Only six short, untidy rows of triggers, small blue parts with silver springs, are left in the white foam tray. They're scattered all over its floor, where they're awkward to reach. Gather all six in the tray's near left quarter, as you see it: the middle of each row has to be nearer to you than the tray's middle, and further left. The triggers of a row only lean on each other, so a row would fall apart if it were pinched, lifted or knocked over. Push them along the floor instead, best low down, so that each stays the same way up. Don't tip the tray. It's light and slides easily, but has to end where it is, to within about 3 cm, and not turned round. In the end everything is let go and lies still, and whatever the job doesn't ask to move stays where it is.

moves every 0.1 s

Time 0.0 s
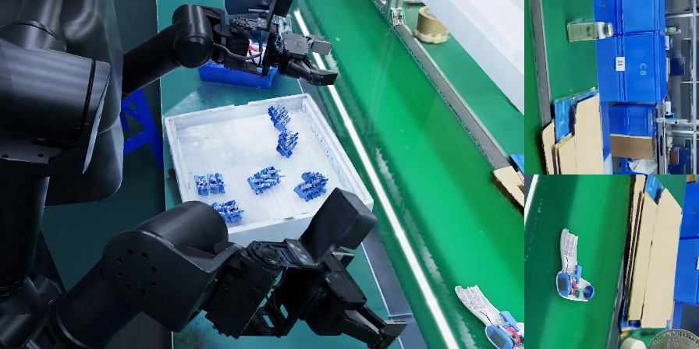C542 R536650351577554534541498409107e423649343 L540649490597523500500501400107e404651483

L494496499504505504460
L488492498508511509460
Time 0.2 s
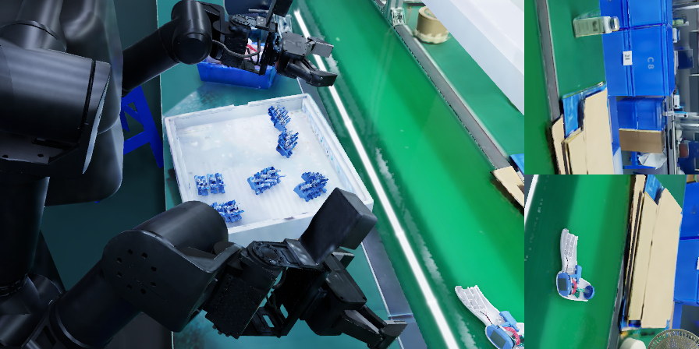C542 R536650351577554534541498409107e423649343 L538650489596529495494504400090e404650487

L487486500511513509460e506489548
L487485500511512508460e508487549
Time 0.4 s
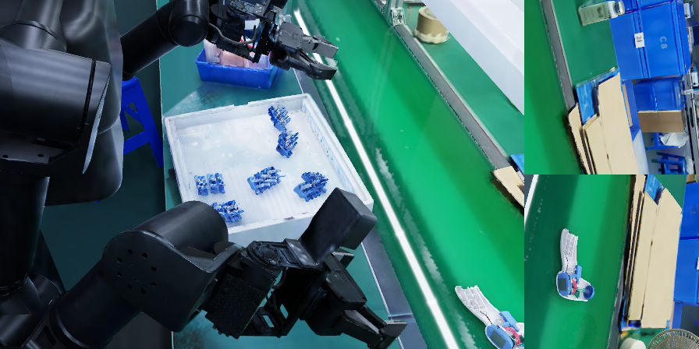C542 R536650351577554534541498409107e423649343 L535647489593536489484510402060e406648496

L487486500511512508460
L487486499511513509460
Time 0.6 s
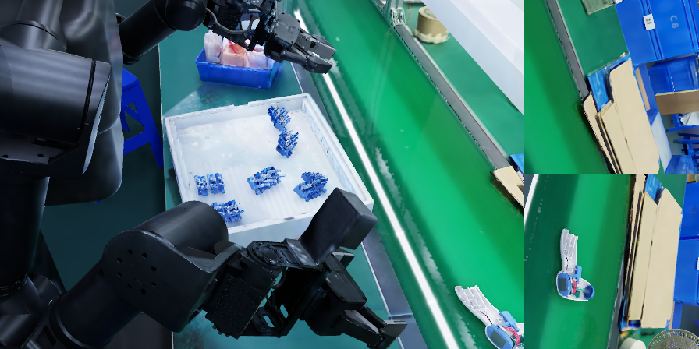C542 R536650351577554534541498409107e423649343 L532646489588544483474516405032e408645505

L488486500511513509461
L488485500511512508475
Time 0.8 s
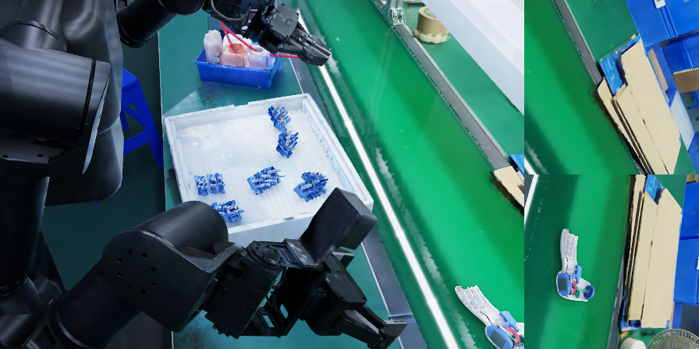C542 R536650351577554534541498409107e423649343 L529644488583552479464521409005e412641513

L488486500511512508491
L488486499510513509500
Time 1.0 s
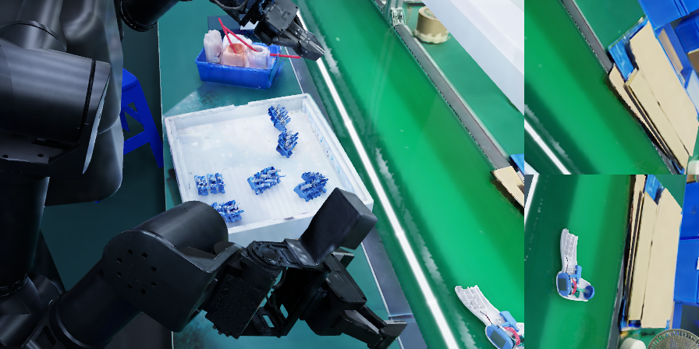C542 R536650351577554534541498409107e423649343 L526642488577559475454524414000e416636520

L488487500511513509500
L488486500511512508500
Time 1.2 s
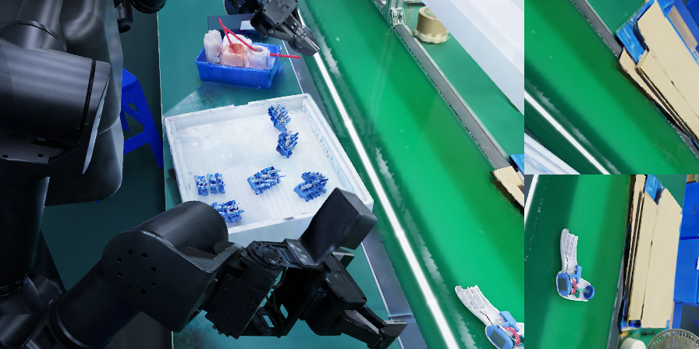C542 R536650351577554534541498409107e423649343 L523639488570566473445526421000e421630527

L487487499511513509500
L488487499511513509500e521456532
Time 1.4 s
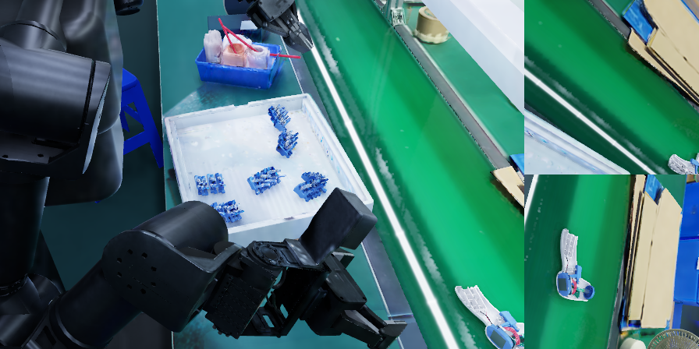C542 R536650351577554534541498409107e423649343 L519638486562573471435527429000e426622534

L488487501511512508500
L489487503511512508500
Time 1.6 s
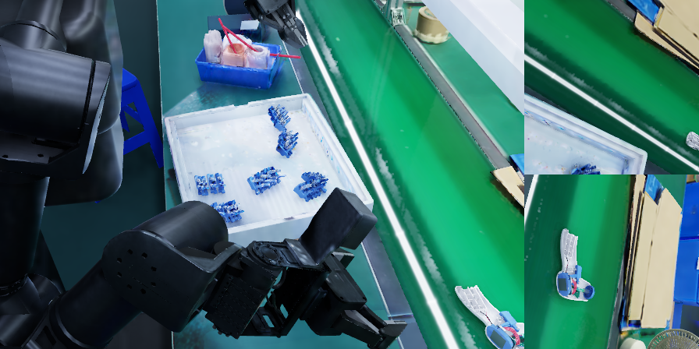C542 R536650351577554534541498409107e423649343 L517636487556578471429528435000e429615538

L487489501511512509500
L488488502511512509500
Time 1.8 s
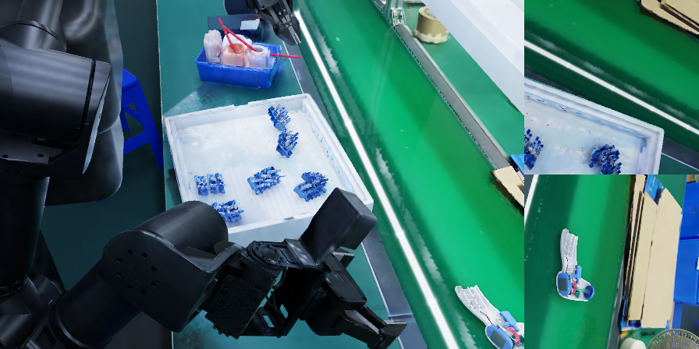C542 R536650351577554534541498409107e423649343 L514634486548583472421526444000e432606542

L488487501511512509500e515448513
L488487501511512509500e515452509
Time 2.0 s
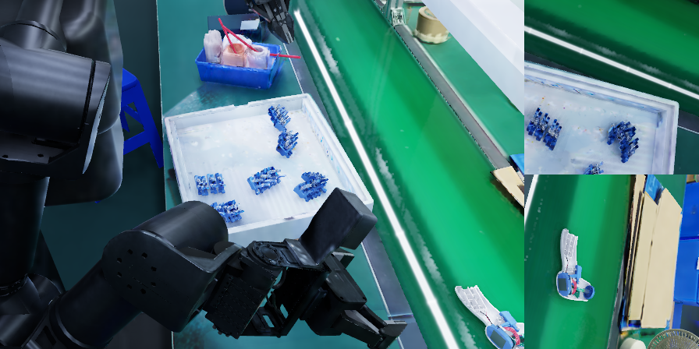C542 R536650351577554534541498409107e423649343 L511633485538589474414523454000e436596545

L489486503511512508500
L489487501511513508500
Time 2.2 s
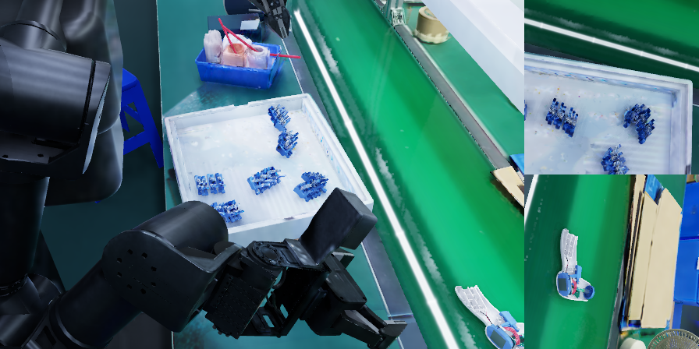C542 R536650351577554534541498409107e423649343 L507629486528594479408519466000e439587546

L487488500511513509500
L487488500510513509500
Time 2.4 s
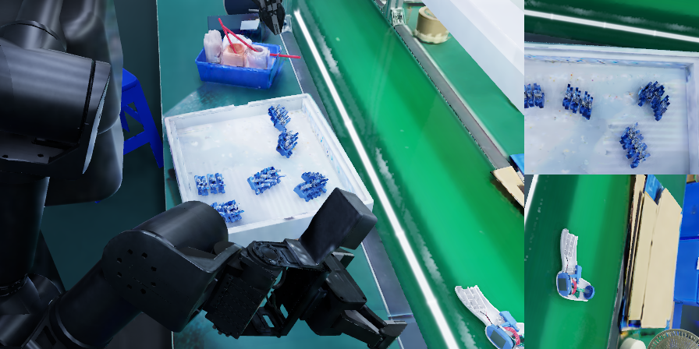C542 R536650351577554534541498409107e423649343 L504627486519597484404514476000e442582546

L487488499510513509500
L487489500511512509500
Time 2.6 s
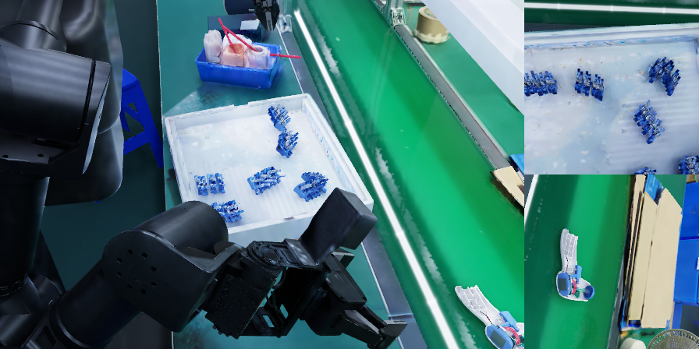C542 R536650351577554534541498409107e423649343 L501625486510599490401509486000e444578545

L487489500511512509500
L488489500510513509500
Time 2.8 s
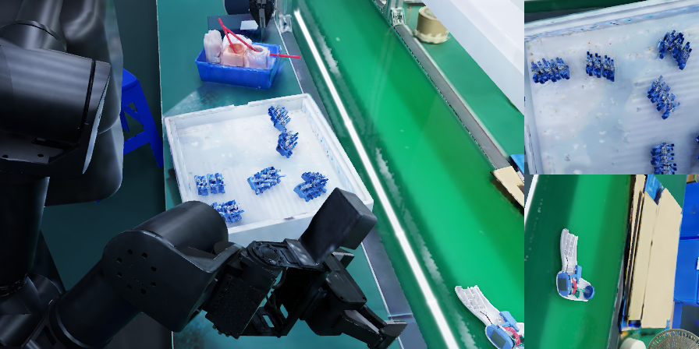C542 R536650351577554534541498409107e423649343 L498623485502600496400502496000e447574544

L494493500506507505500
L500498501e501489499
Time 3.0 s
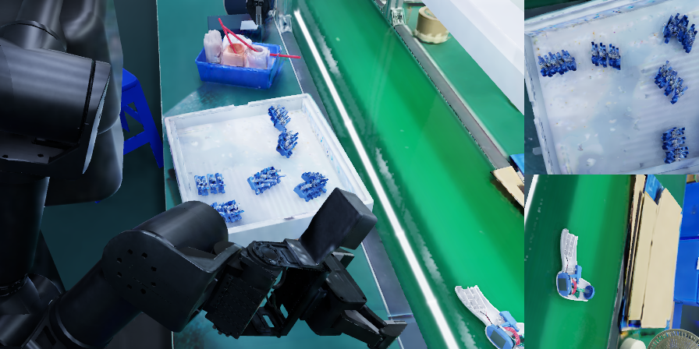C542 R536650351577554534541498409107e423649343 L497622485499600500400499499000e448571543

Le499493500
L501498501
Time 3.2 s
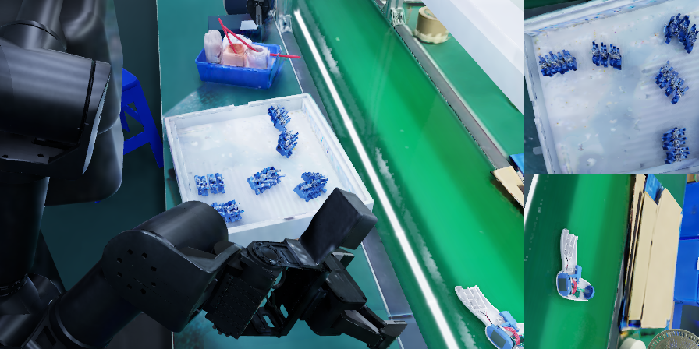C542 R536650351577554534541498409107e423649343 L497622486500600500400500499000e448570543

hold
hold
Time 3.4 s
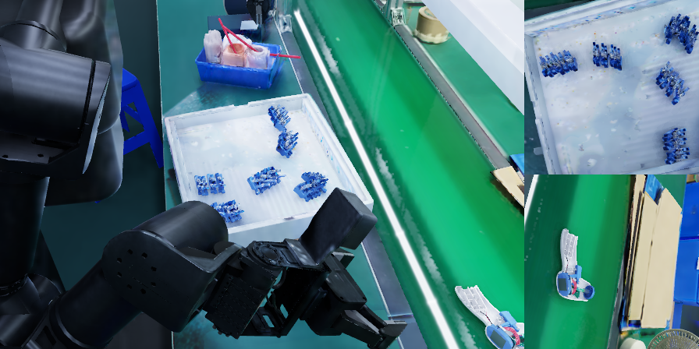C542 R536650351577554534541498409107e423649343 L497622486500600500400500499000e448570543

hold
hold
L506513497500502500500
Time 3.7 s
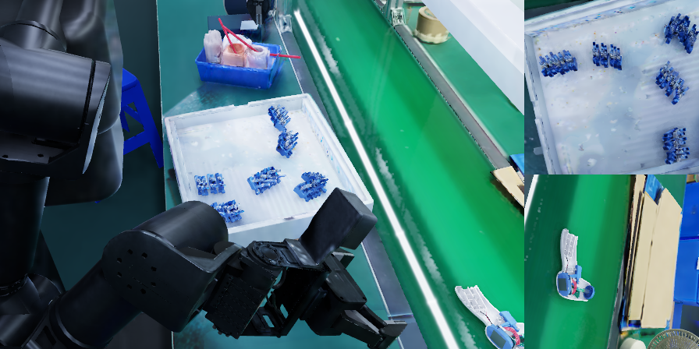C542 R536650351577554534541498409107e423649343 L498622485500600500400500500000e448570543

L512526494500504500500
L512534492500505501500
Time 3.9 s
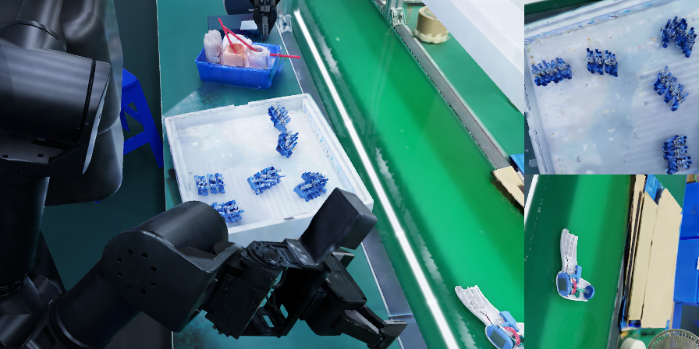C542 R536650351577554534541498409107e423649343 L500626484501600500400501502000e450572543

L512534492500505501500
L510530494500504501500
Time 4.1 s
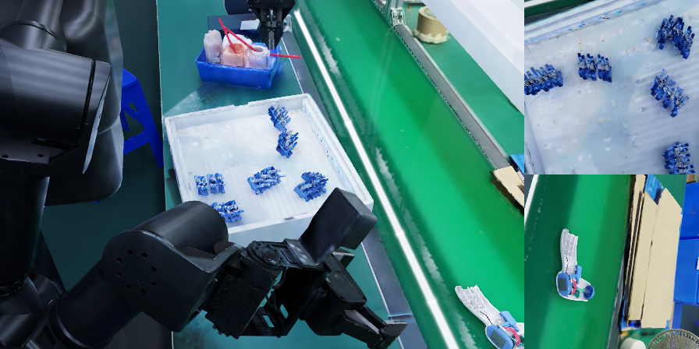C542 R536650351577554534541498409107e423649343 L504634482501600500400501507000e453575541

L511530494500503501500
L512532494500504501500
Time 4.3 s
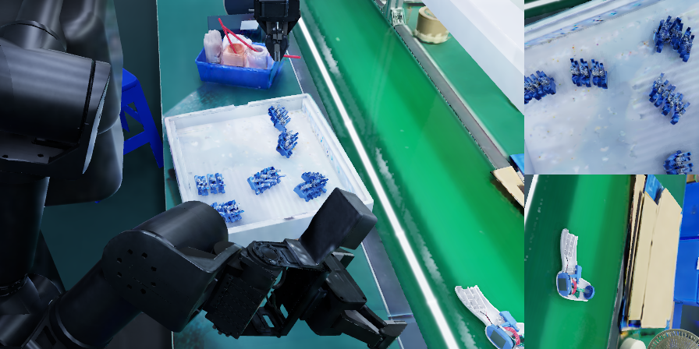C542 R536650351577554534541498409107e423649343 L506640481501600500400501509000e456577540

L510530494500504502500
L511530494500504501500
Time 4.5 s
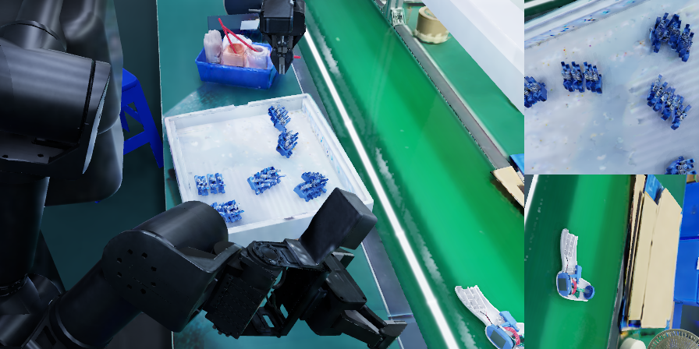C542 R536650351577554534541498409107e423649343 L509646480501600500401501513000e458580539

L513532493500504500500
L510530494500503501500
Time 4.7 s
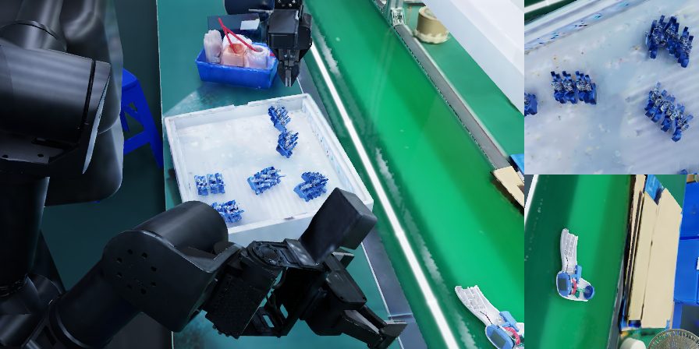C542 R536650351577554534541498409107e423649343 L512652478501600500401501515000e461582538

L510530494500504501500
L512530494500504501500
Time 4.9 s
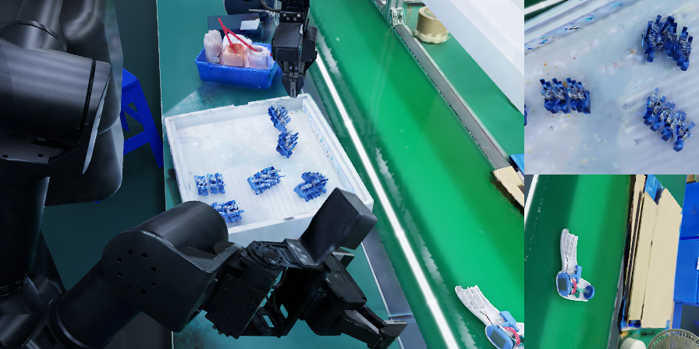C542 R536650351577554534541498409107e423649343 L514658477501600499402501519000e463584536

L510528495500503501500
L506517497
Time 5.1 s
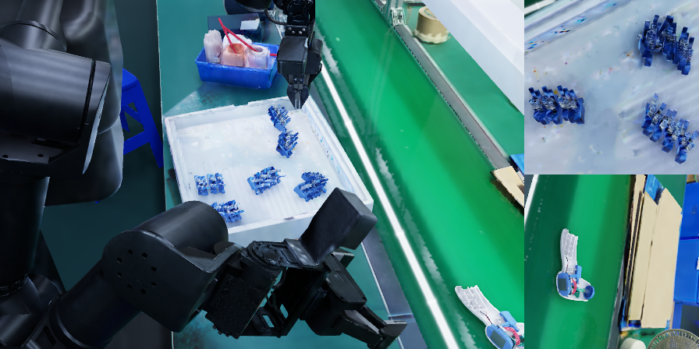C542 R536650351577554534541498409107e423649343 L516663476500600499402500520000e465586535

L505514498501502501500
L506515497
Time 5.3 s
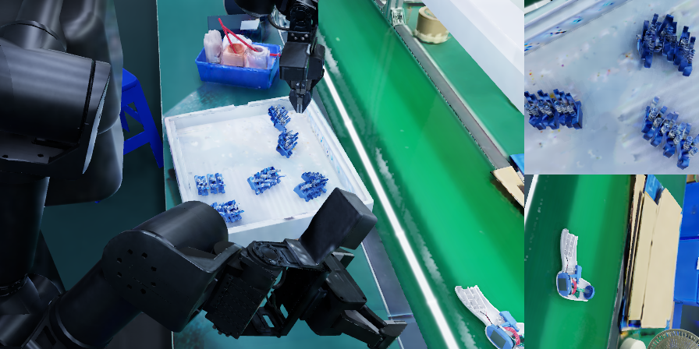C542 R536650351577554534541498409107e423649343 L518666475500600500402500522000e466587534

L505515498500502500500
L504512498
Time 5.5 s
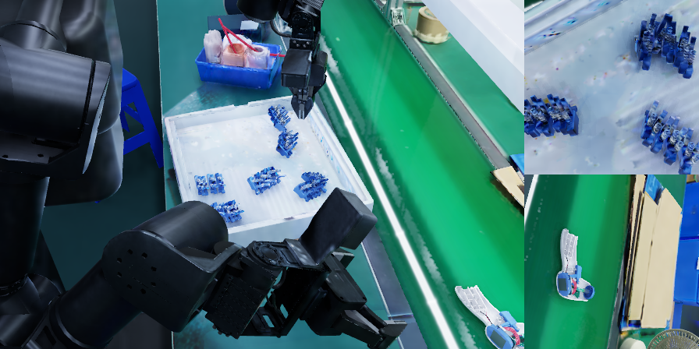C542 R536650351577554534541498409107e423649343 L518668475500600500403500523000e467588533

L504509499
L503508498500501500500
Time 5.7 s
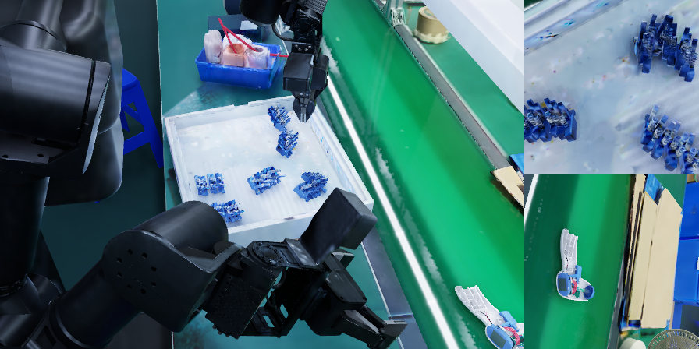C542 R536650351577554534541498409107e423649343 L519670474500600500403500523000e467589532

L503507499
L502507499500501500500
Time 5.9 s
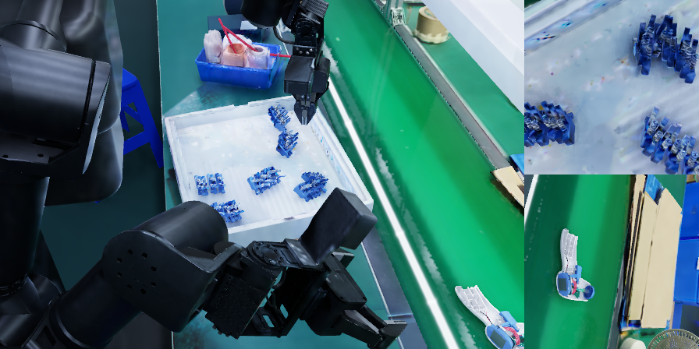C542 R536650351577554534541498409107e423649343 L520671474500600499403500524000e468590532

L503507499
L502506499
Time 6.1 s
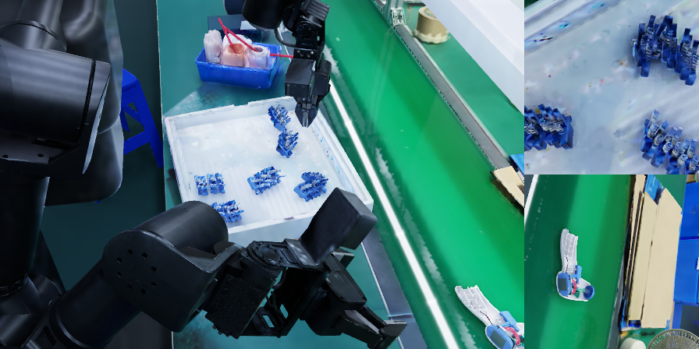C542 R536650351577554534541498409107e423649343 L521673474500600499403500525000e468590531

L501503500
hold
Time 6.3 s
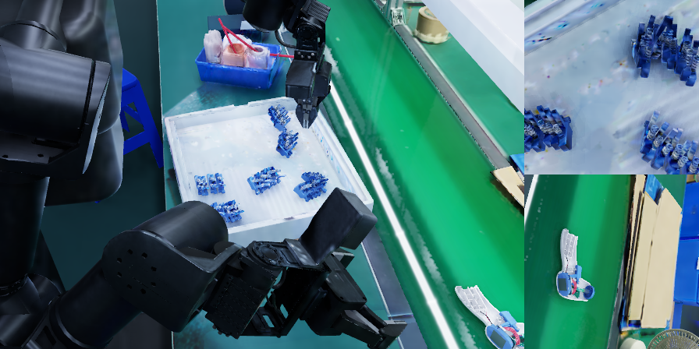C542 R536650351577554534541498409107e423649343 L521673474500600499403500525000e468591531

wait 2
L500514500501501500500
L499527499501502500500
